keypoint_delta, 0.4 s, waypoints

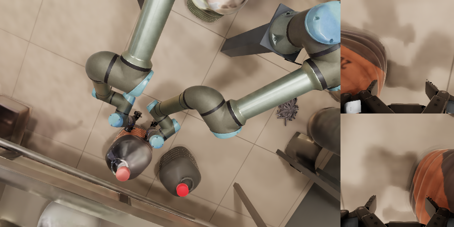R -81 1381 -420, -20 98 -5, -46 -14 -88, 87. L -158 1371 -373, 27 92 -29, 53 11 84, 87. Camera 1531, 4 97 -22, 100 -5 0

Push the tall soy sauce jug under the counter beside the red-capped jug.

R498494499500501503496499495 L500499501499500500499500500
